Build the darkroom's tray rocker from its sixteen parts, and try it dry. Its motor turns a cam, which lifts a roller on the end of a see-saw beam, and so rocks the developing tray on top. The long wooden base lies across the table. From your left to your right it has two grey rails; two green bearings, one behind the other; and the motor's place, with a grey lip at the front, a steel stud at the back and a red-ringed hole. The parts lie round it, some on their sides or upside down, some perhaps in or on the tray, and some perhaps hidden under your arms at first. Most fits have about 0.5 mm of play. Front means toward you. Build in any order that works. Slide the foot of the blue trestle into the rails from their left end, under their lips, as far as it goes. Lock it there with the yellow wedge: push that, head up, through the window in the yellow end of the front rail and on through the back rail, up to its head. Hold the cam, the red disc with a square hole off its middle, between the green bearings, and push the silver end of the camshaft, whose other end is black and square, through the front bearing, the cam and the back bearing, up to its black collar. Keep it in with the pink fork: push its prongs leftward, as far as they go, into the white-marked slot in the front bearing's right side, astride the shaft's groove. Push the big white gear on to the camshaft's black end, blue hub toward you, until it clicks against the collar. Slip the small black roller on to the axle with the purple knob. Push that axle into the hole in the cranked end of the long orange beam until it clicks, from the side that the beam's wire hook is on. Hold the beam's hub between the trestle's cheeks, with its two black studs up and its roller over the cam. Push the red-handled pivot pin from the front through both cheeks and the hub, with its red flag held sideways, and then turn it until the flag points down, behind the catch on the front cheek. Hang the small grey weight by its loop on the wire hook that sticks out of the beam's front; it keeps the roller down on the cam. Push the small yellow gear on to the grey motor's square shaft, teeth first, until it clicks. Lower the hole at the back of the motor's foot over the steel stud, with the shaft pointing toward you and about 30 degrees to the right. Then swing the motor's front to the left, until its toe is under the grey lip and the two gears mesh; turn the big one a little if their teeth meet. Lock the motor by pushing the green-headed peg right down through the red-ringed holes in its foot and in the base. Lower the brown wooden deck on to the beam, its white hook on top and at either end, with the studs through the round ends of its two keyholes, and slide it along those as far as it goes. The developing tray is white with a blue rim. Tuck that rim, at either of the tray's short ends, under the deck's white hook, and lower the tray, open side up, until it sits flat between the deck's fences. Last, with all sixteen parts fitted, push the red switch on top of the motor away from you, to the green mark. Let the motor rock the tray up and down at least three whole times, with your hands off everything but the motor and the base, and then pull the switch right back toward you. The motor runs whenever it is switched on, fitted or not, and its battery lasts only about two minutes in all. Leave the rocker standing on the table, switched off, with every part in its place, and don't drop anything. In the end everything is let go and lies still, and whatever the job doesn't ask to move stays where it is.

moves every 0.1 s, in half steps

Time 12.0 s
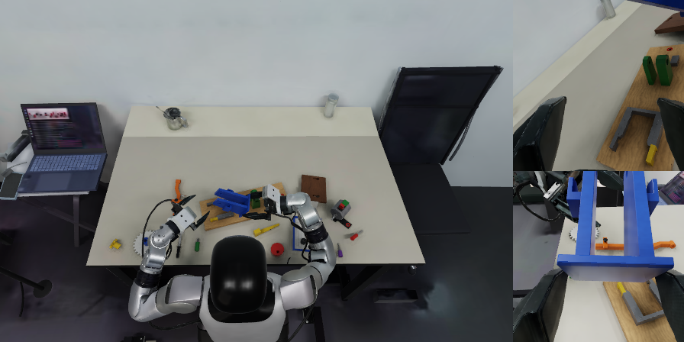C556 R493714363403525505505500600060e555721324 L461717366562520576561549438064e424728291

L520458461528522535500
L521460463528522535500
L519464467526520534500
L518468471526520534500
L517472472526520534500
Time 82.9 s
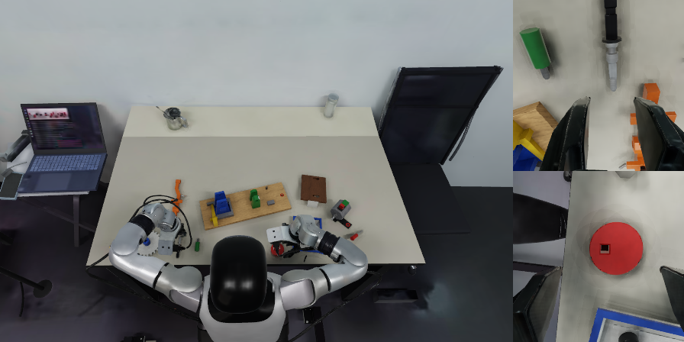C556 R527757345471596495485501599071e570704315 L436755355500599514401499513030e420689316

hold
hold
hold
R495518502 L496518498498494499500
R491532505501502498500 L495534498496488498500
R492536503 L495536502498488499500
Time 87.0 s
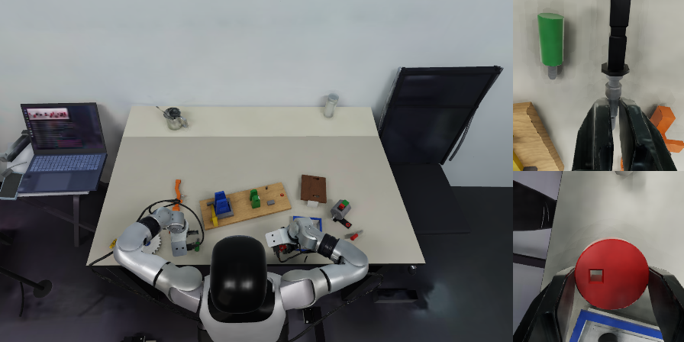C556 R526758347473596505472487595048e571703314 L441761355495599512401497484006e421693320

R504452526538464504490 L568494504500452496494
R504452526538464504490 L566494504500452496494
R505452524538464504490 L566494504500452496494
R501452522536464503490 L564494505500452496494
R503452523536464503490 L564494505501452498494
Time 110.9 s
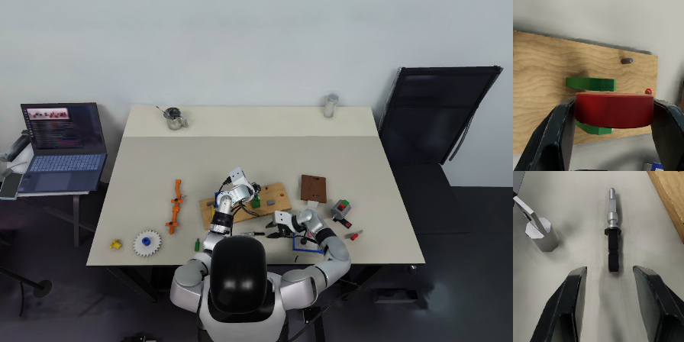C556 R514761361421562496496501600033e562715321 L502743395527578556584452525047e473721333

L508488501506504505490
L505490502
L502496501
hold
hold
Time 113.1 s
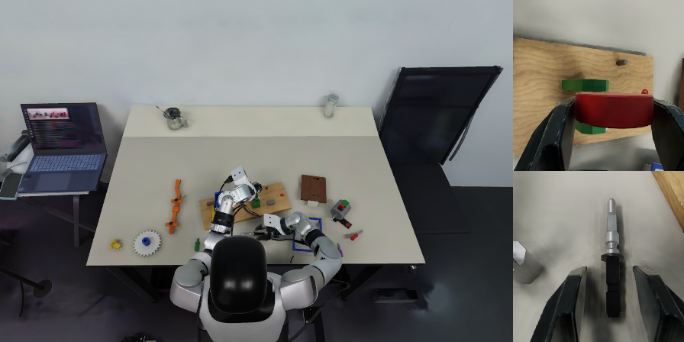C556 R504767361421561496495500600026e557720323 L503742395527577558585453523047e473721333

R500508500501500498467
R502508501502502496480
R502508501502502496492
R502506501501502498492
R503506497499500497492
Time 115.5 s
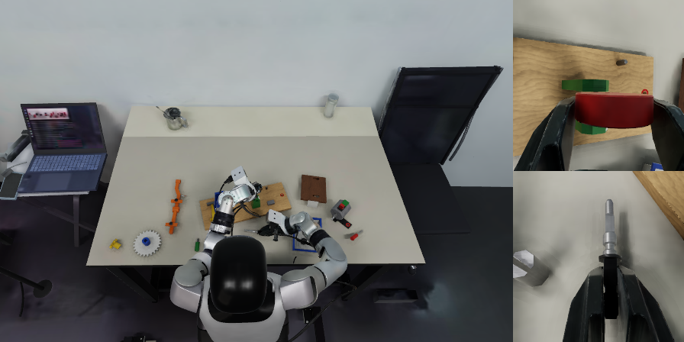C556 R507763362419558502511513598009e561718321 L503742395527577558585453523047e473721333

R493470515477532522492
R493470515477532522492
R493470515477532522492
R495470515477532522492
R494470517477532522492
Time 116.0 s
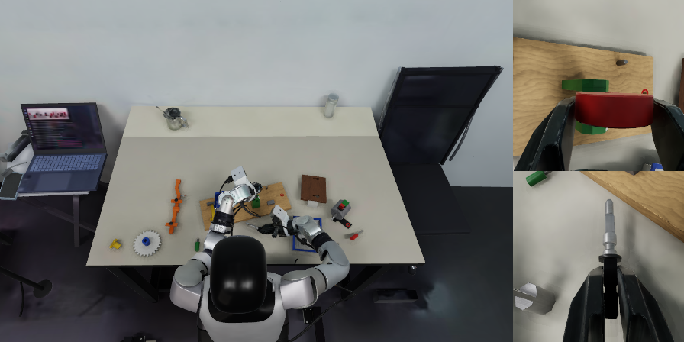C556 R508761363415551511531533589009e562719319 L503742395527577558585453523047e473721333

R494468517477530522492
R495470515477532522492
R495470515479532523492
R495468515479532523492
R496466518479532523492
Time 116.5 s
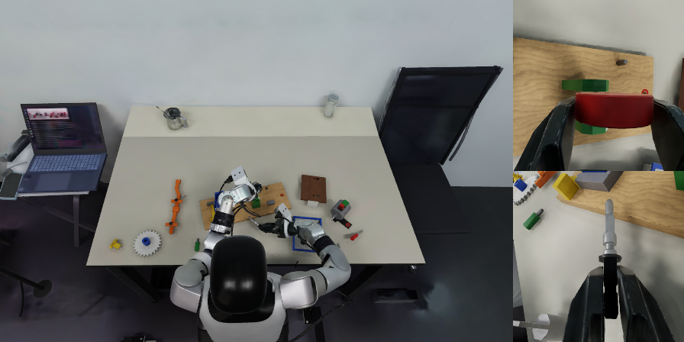C556 R508759366414544524547555569009e563720316 L503742395527577558585453523047e473721333

R496466518479532523492
R496468518479532523492
R496468518477532522492
R496466518479532523492
R494466517479532523492
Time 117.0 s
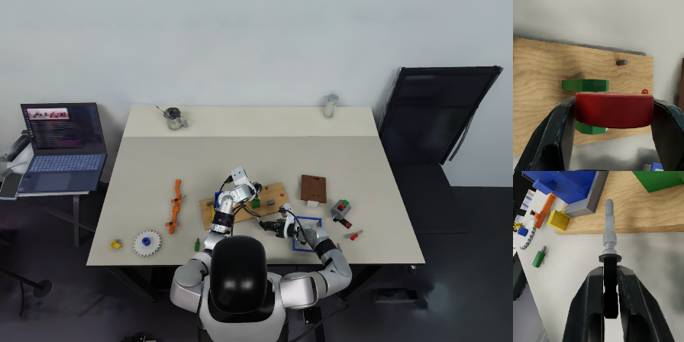C556 R509757368417541537555572543009e563722313 L503742395527577558585453523047e473721333

R494466517479532523492
R494464519479532523492
R496466518479534523492
R498466519479534523492
R497468516489522519492e490522484
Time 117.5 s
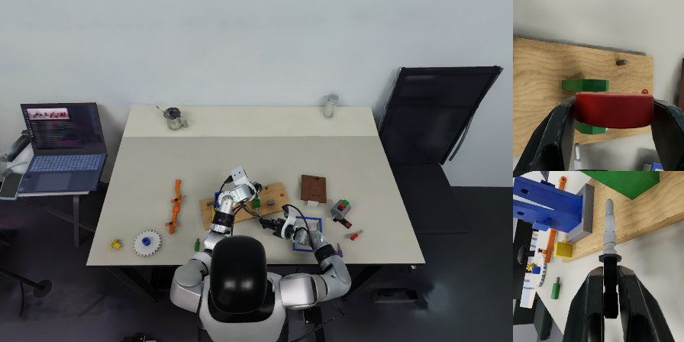C556 R509756369422541547554583517009e563724309 L503742395527577558585453523047e473721333

R498472514499512513492e491516491
R498476510503504508492
R504482511505504502492
R499482506505502504492
R499482508505502504492
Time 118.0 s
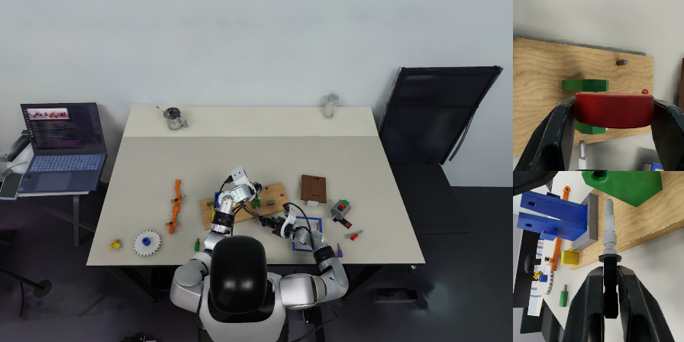C556 R508754370423539550551585513009e562726308 L503742395527577558585453523047e473721333

R499486506
R500490504
R501492503
R499496502
hold
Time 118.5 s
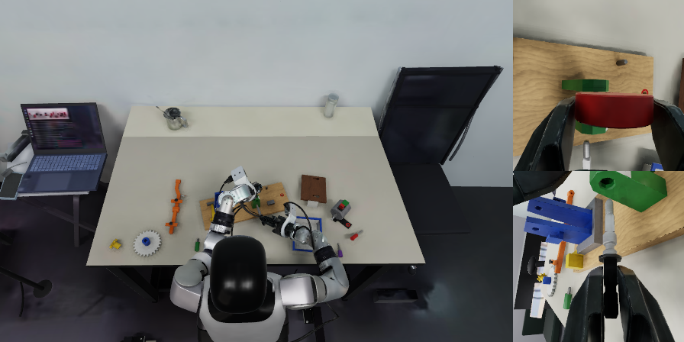C556 R508752371423537551550586513009e562726308 L503742395527577558585453523047e473720334

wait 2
L500500500493498497490
L500500500485498495490
L500502500478498495490
L499504497476498494490
L499510497485498495490
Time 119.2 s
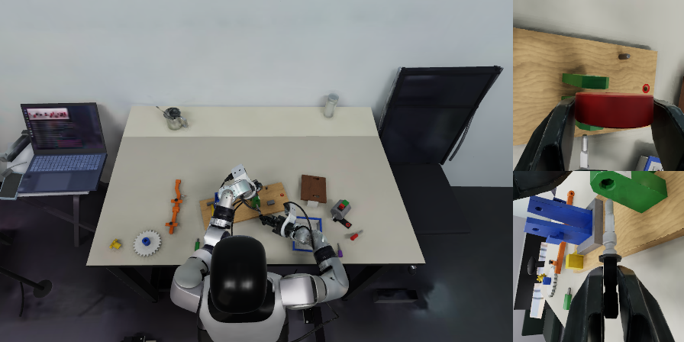C556 R508752371423537551550585514009e562726308 L503742395527582550585455527047e473716336

L499514497491498496490
L499512502
L497514501
L496510505
L495504506
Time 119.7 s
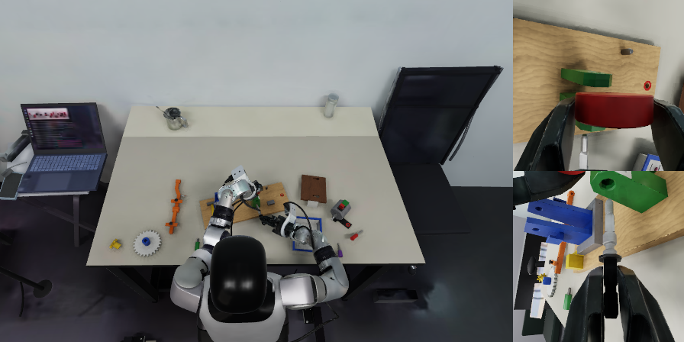C556 R508752371423537551550586514009e562726308 L504744395530583547583453529047e473716336

L492504507
L492504507
L494506504505500504490
L497506501512500503490
L498502499518500504490
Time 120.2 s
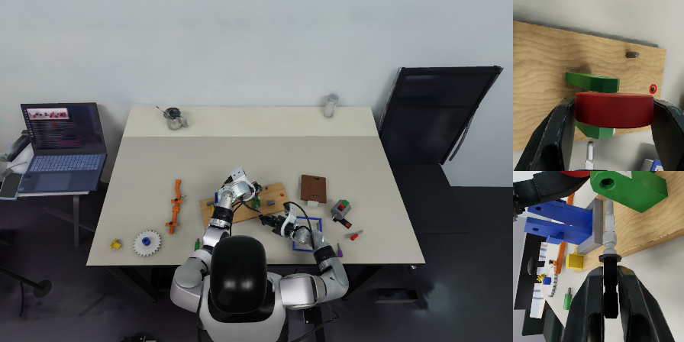C556 R508752371422537551550586513009e562726308 L503746395529582550584453528047e472718335

L500500500520500505490
L500504500515500505490
L503506503512500503490
L501508503505500502490
L501510503505498502490
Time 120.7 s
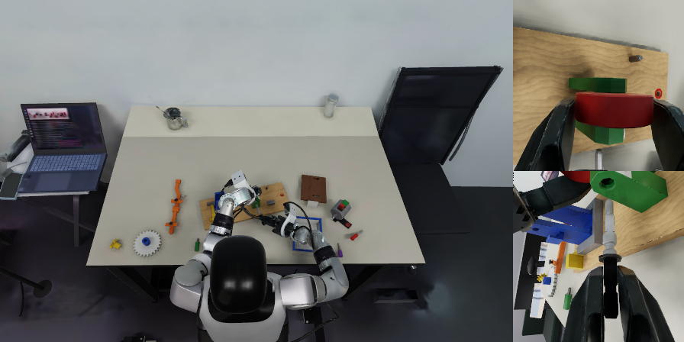C556 R508752371422537551550586513009e562726308 L503749395527578556585454524047e472722332

L500512500
L500512500504498500490
L502506501
hold
hold
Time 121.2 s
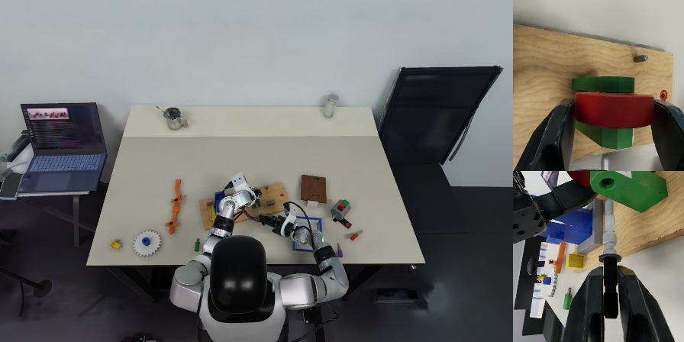C556 R508752371422537551550586513009e562726308 L503751395526577558585454524047e472724331

hold
hold
R504496502497498503492
R506492505494496504492
R505494509494498504492
R504500511e483514508
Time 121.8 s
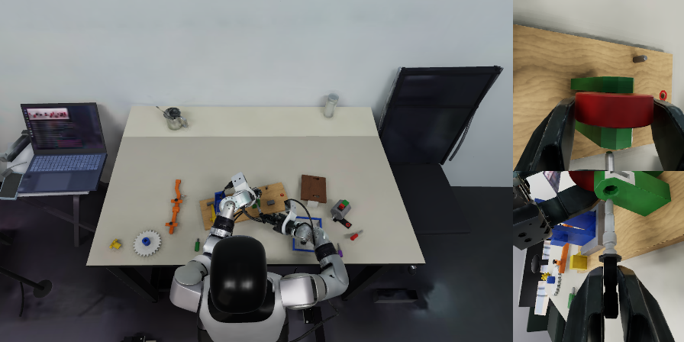C556 R509751372421537549549586513009e562725310 L503751395526577558585453524047e472724331

R500502509e479520504
R507502508
R514506504
R508506501
R506506501
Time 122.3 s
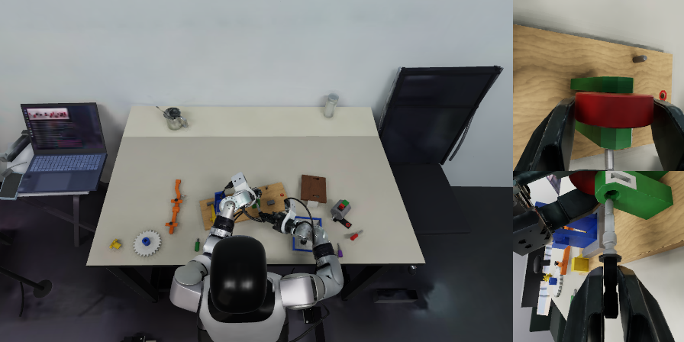C556 R508751373421537549548587512009e559727311 L503751395526577558585453524047e472724331

R504504500
hold
hold
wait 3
R502500501501500503492
R501500503
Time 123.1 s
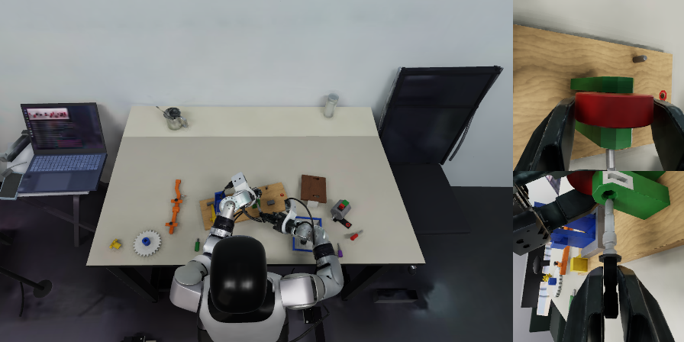C556 R509751373421536549547587512009e559728311 L503751395526577558585453524047e472724331

R500500504e484514502
R499500506e480516504
R500500509
R505502509
R499500508
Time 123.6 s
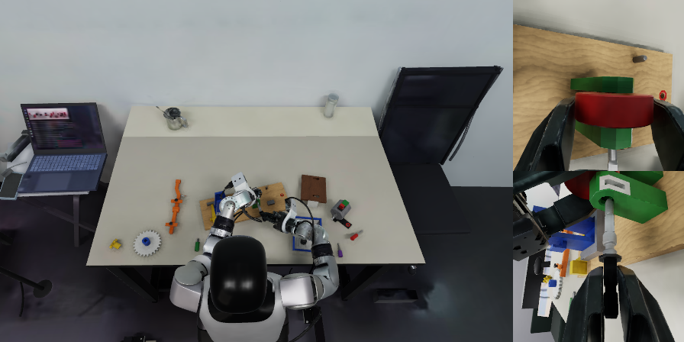C556 R509751374421536549547587512009e557730311 L503751395526577558585453524047e472724331

R495498511
R493498515e483508514
R492498514e480508515
R496500509
R500500504
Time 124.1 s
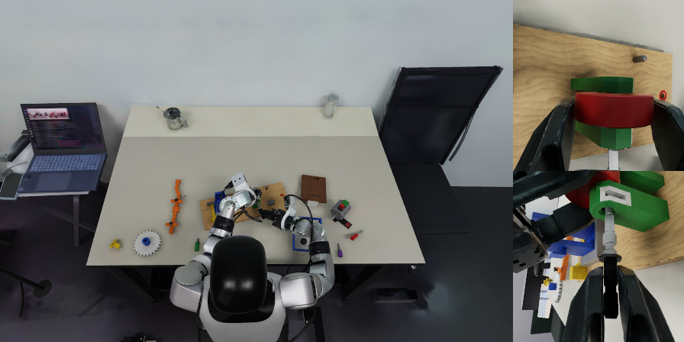C556 R508751377421536549547588511009e554730313 L503751395526577558585453524047e472724331

hold
hold
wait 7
L502500501
L504502502
hold
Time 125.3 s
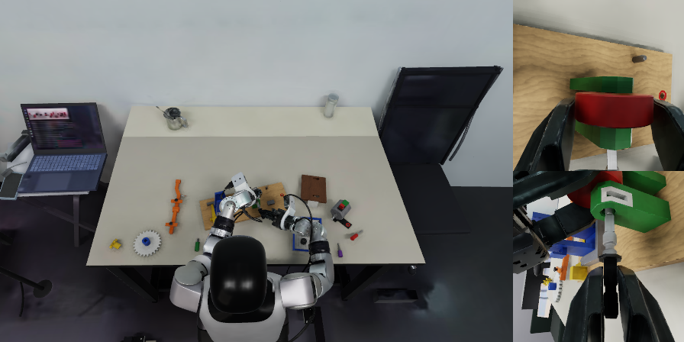C556 R508751377421536549547587512009e554730314 L503751395526577558585453524047e472724331

hold
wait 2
R499500502501502498492
R498500505
R497500507502502496492
R499500508
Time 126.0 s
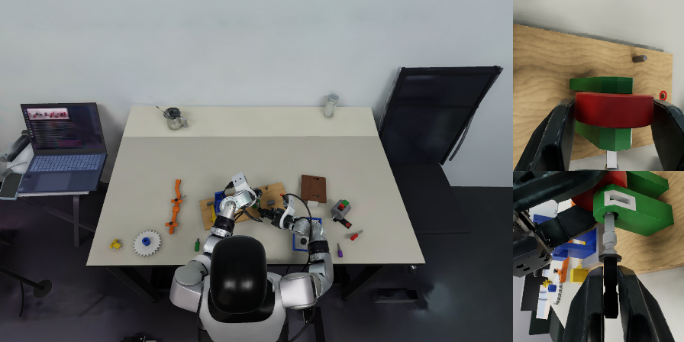C556 R507751378421536550548587512009e554730314 L503751395526577558585453524047e472724331

R499502508
R500502509
R498502510
R498502510e488504508
R498502510
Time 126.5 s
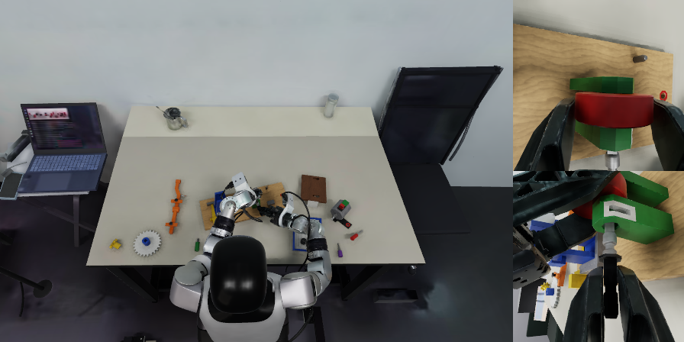C556 R507751380422537550549587512009e553730316 L503751395526577558585453524047e472724331

R499502508
hold
hold
hold
hold
R500500504501500503492
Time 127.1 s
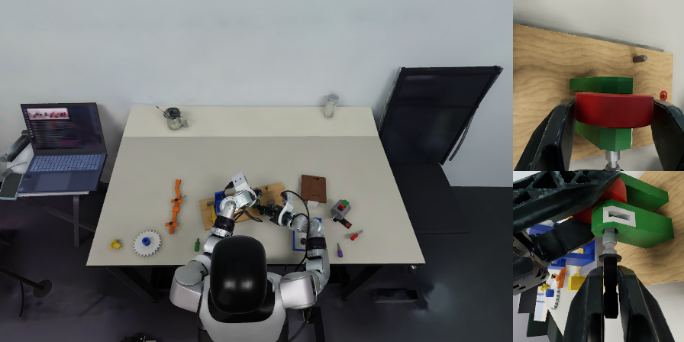C556 R506751381422537550549587512009e552730317 L503751395526577558585453524047e472724331

R500500511
R498500514500502504492
R498500514498502505492
R500500511
R501500507
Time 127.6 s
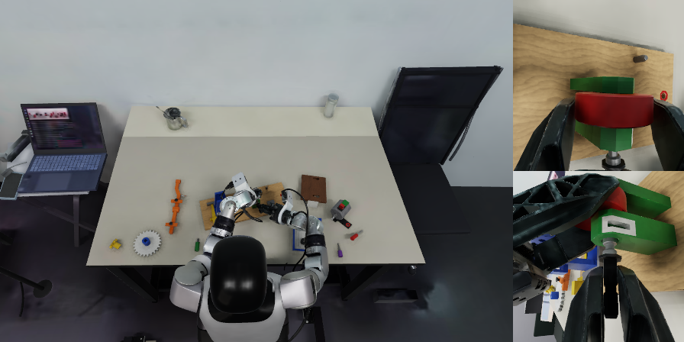C556 R506751383420535550545588511009e551729319 L503751395526577558585454524047e472724331

R502500505
R500500504
R500500504
R502498505
R500500504
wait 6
R499500506
R500498509
R500500509 L500498500500500500516
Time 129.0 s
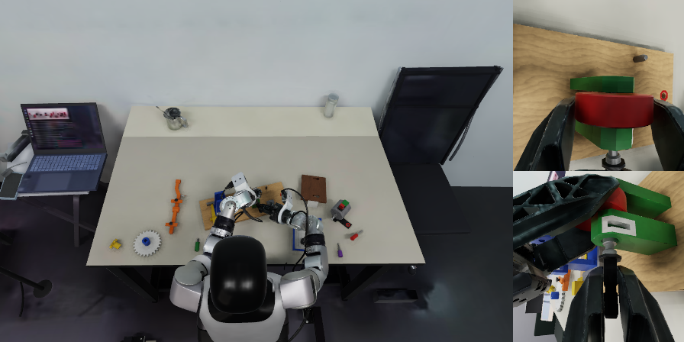C556 R506751383420535549545588511009e551729320 L503751395525577558585454524047e472724331

R501500507 L501500498500500500516
R502500505 L501500498500500500513
R500498504
R500498504 L499506497
R500500504 L499504497
R500498504 L499504497
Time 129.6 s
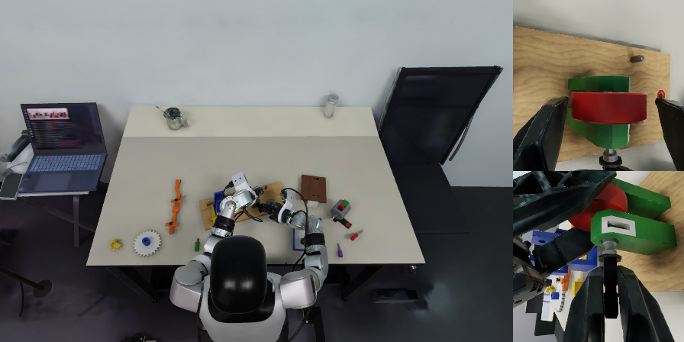C556 R506751383420535549545589511009e550729320 L503750395525577559585453524061e472724331

R500498504 L496492489
R500498504 L493480481
R500498504 L493470481
R500498504 L494476489
R500498504 L494482493
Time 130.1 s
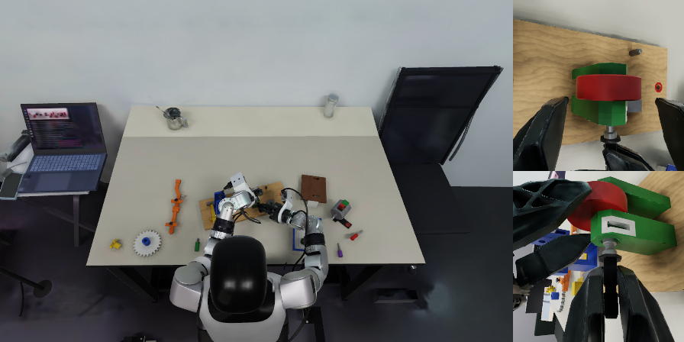C556 R506751383420535549545589511009e550729320 L502747392525577558586454524061e473725330

R500498504 L495486491
R500498504 L496486489
R500498504 L496486489
R500498504 L495484491
R500498504 L495484491
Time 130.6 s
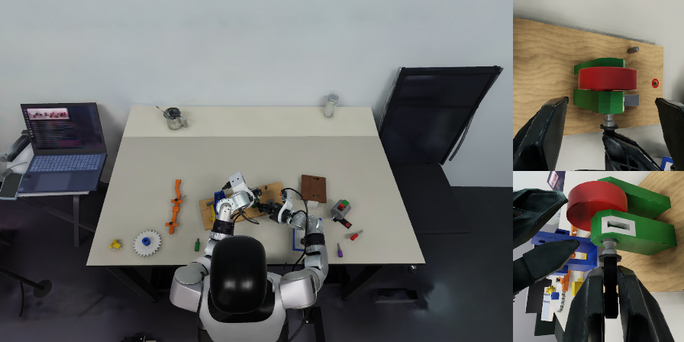C556 R506751383420535549545589511009e550729320 L501744390525577558586454524061e473726329

R500498504 L497490492
R500498504 L497496497
R500498504
R500498504
R500498504
R500498504
R500498504
R500498504
R500498504
R500498504
R500498504
R500498504
R500498504
R500498504
R498500510503504499492
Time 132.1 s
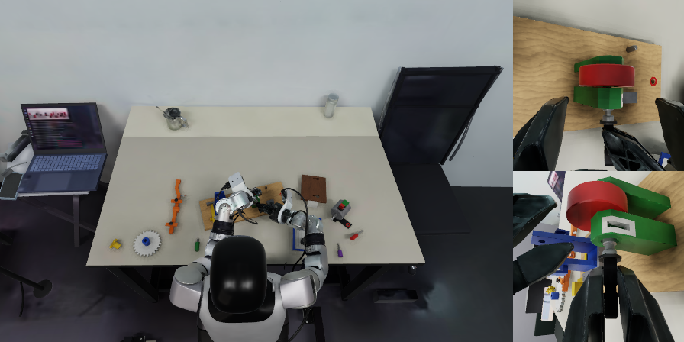C556 R505751383420535549545589511009e550729320 L501743390525577558585454524061e474726329

R496500514
R494502517503502497492
R494502519503502497492
R496498518505502498492
R500492515504504500492
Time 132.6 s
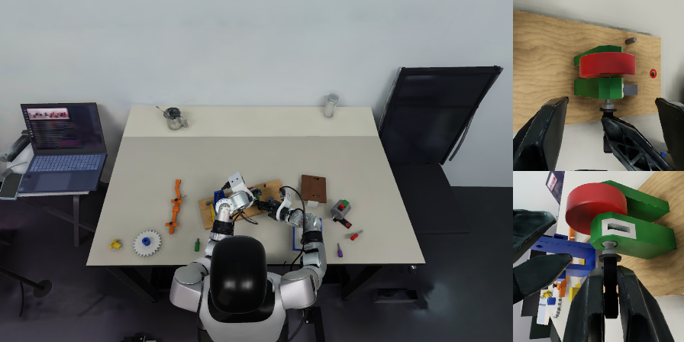C556 R505751386421535551547587513009e549728322 L501743390525577558585454524061e474726329

R500492511
R500492509
R500492509
R500492509
R499494506
R498496504
R500496504
R500496504
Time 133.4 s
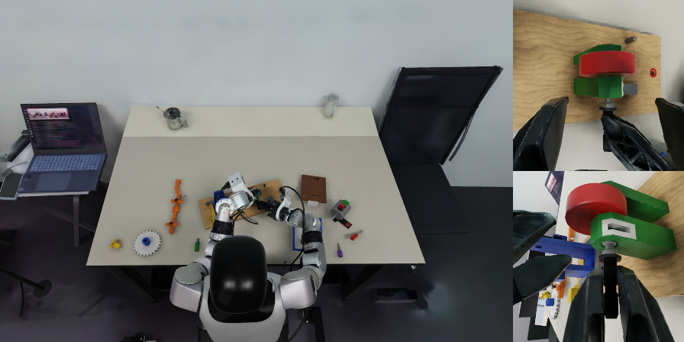C556 R505751386422535551547587513009e549728322 L501743390525577558585454524061e473726329

R500496504
R500496504
R500496504
R500496504
R500496504
R500496504
R500496504
R500496504
R500498504
R500496504
R500498504
R500496504 L487508490507508510460
R500496504 L475516482513516519460
R500496504 L469518477521524527460
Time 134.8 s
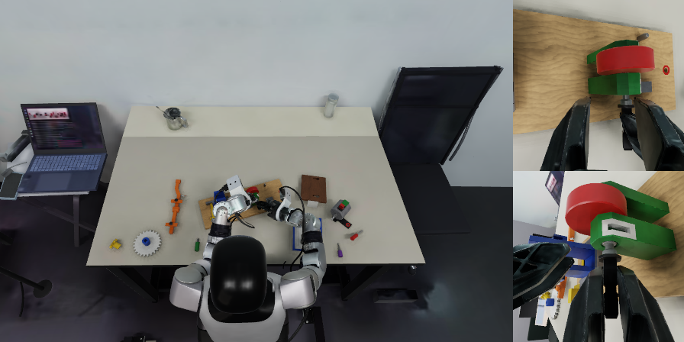C556 R504751386422535552547587513009e549728322 L497746388523577560589459519023e471729327

R501498503 L472512479523526528471
R500496504 L473514477523526528484
R500496504 L473516477523526528500
R500498504 L470516478522526530500
R500498504 L470514478523524528500
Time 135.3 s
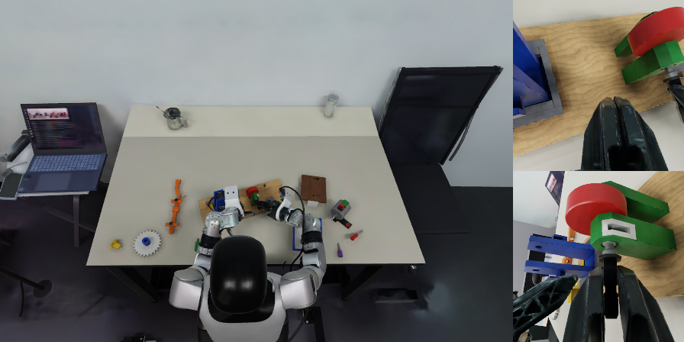C556 R504751386422535552547587513009e549728322 L490750382520571567597476495000e463735322

R500496504 L469518477523524528500
R500496504 L470518478523522528500
R500496504 L482510485516516518500
R501498503 L491512491510510511500
R500496504 L490518498507504508500
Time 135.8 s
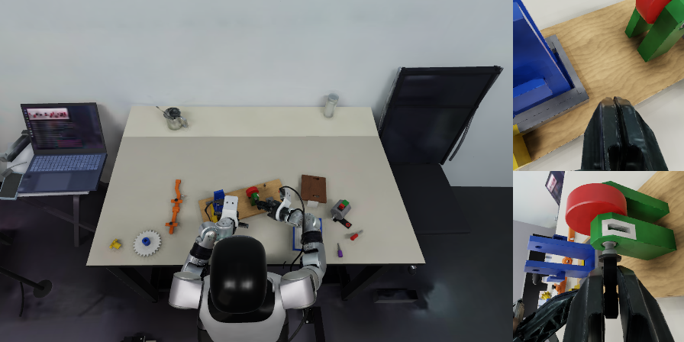C556 R504751386422535552547587513009e549728322 L486754378521566572597493479000e454738316

R500496504 L486522498506502507500
R501498503 L491518500506500505500
R501496503 L490514502505500504500
R500496504 L488514501505500504500
R500496504 L487514501
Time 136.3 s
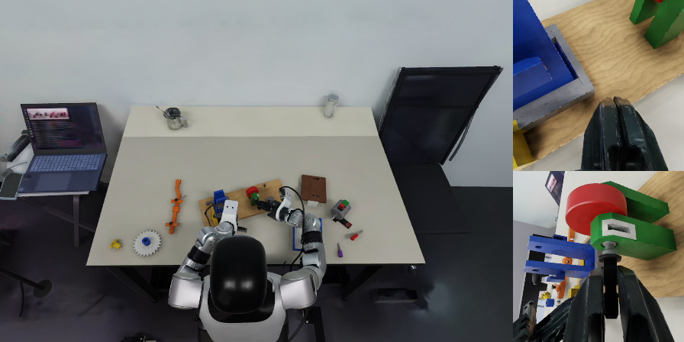C556 R504751386422535552547587513009e549729322 L486757377520565573597497476000e451739314

R501498503 L487516501505500504500
R501498503 L489508504
R500496504 L489504504
R501498503 L492500503
R501498503 L491500505
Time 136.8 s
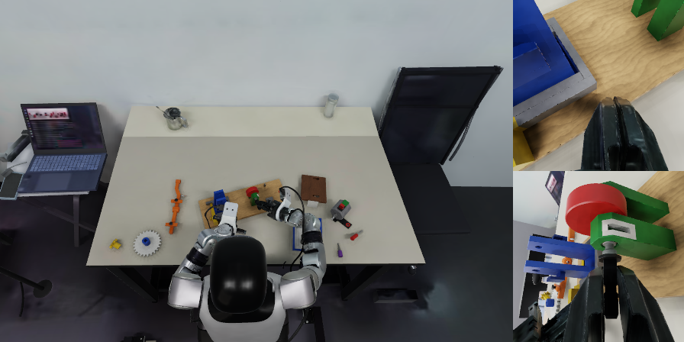C556 R504751386422535552547587513009e549729322 L485759377521564574597499474000e449739313

R501496503 L489500504
R501496503 L491500505
R501498503 L492500503
R501496503 L494500504
R501498503 L495500502
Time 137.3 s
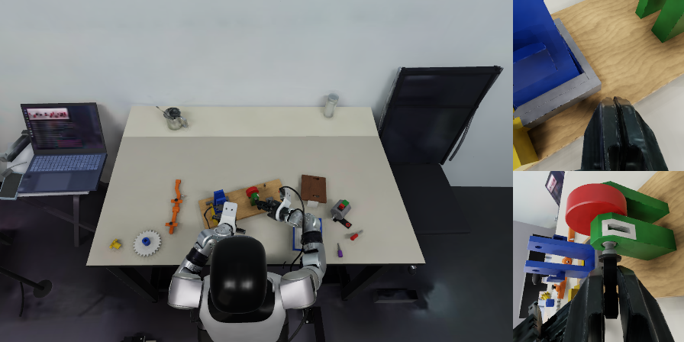C556 R504751386422535552547587513009e549729322 L484759377519564574597499476000e449739313

R501498503
R501498503
R501498503
hold
R501498503
R501496503 L498510499
R501496503 L497518501500498500500
R501498503 L497524503
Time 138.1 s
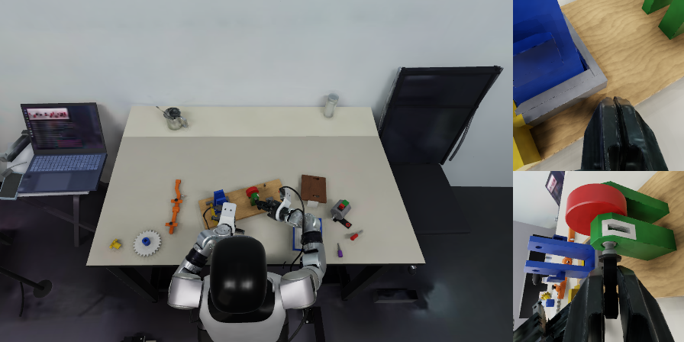C556 R504751386422535552547587513009e549729321 L483761377519564574597499477000e449739312

R501498503 L498522504
R501498503 L499514502501500503500
L498512499
L498518495496500505500
L499520493494500504500
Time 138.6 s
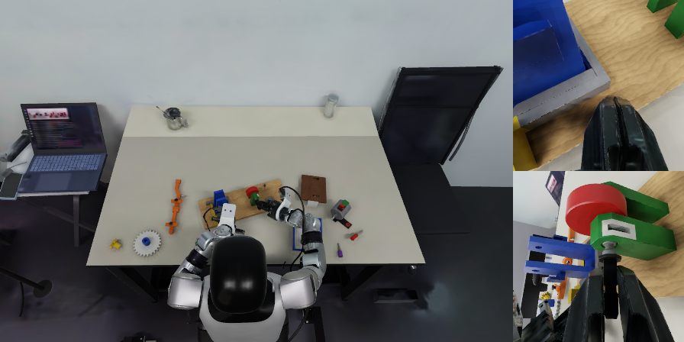C556 R504751386422535552547587513009e549729321 L483763378518562576597499478000e448740311

R501498503 L497524488491500505500
R501498503 L497530483489502504500
R501498503 L497530483489502506500
R501498503 L497528483490502507500
L497526483490502507500
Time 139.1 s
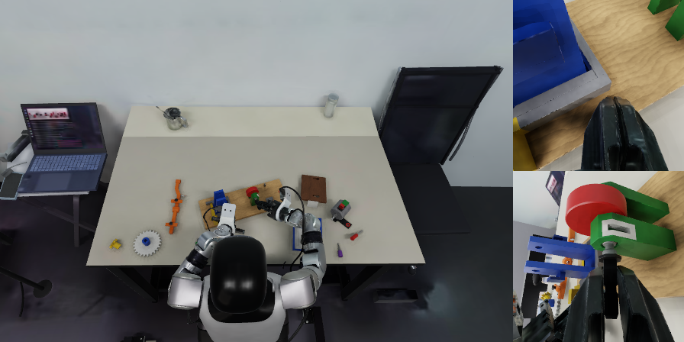C556 R504751386422535552547587513009e549729321 L483763378518562576598498478000e448740311

R501498503 L497526483491502505500
R501498503 L496526485491502505500
L496526485491502505500
L496526485490502507500
L496526485490502507500
L494526484490502507500
L496526485490502507500
R501498503 L496526485490502507500
R501496503 L496526485490502507500
L496526485489502506500
R501498503 L496526485489502506500
R504496502499496497492 L497526483489502506500
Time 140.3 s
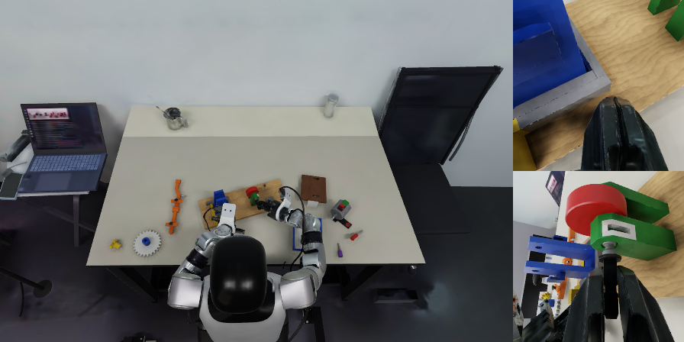C556 R504751386422535552547587513009e549728322 L483763379518562576598498478000e448740311

R507496499499492493492 L497526483490502507500
R507496499499492493492 L497526483490502507500
R505498498500494496492 L497526483490502507500
R504498500 L497526483489502504500
R503496503498496499492 L497526483489502504500
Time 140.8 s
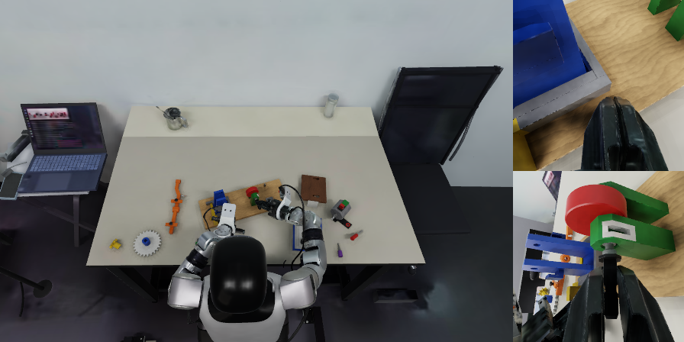C556 R505751387421537549549586514009e549727323 L483763379518562576598498478000e448740311

R502498505501498498492 L497526483489502504500
R502498505504500500492 L497526483490502507500
R501498507503500499492 L497526483490502507500
R501496507 L497526483490502507500
R502498505 L497526483489502504500
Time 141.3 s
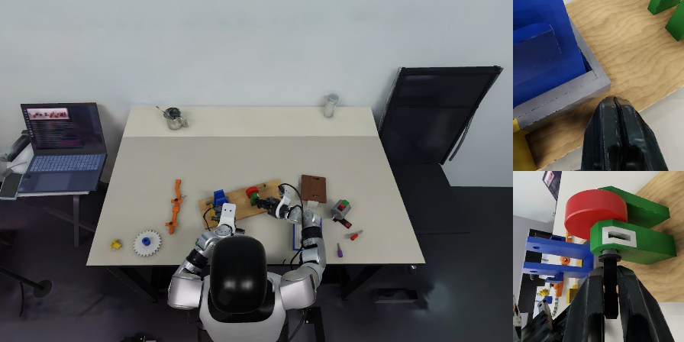C556 R504751388421537549549586514009e549726325 L483763379518562576598498478000e448740311

R502498505 L497526483489502504500
R502498505 L497526483490502507500
R501498507 L497526483490502507500
R502492510503502499492 L497526483490502507500
R504488511 L497526483489502504500
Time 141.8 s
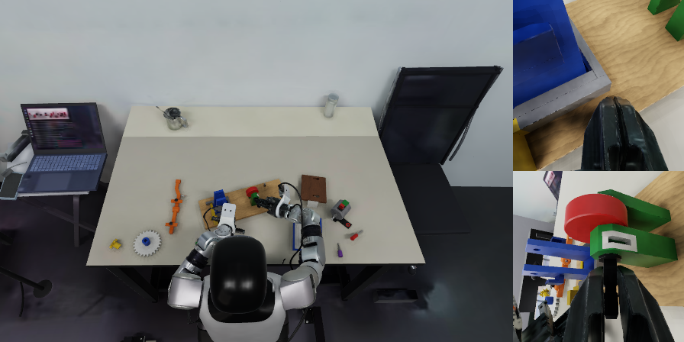C556 R504751388421537549548587514009e548725326 L483763379518562576598498478000e448740311

R502488510 L497526483489502504500
R503490508 L497526483489504504500
R504492506 L497526483490502507500
R503494503 L497526483490502507500
R503494503 L495526482490502507500
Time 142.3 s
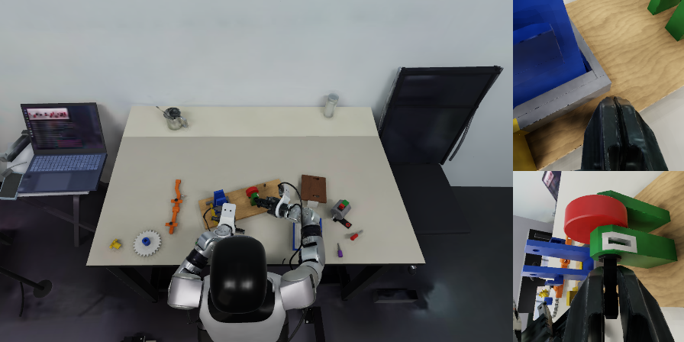C556 R504751389421537549549586513009e548725326 L483763379518562576598498478000e448740311

R505494504 L497526483489502506500
R503494503 L497526483489502506500
R503494503 L496524485490502507500
R503494503 L497524483491502505500
R505494504 L497524483491502505500
R503494503 L496524485491502505500
R503494503 L496524485491502505500
R503494503 L494524484491502505500
R503494503 L494524484491502505500
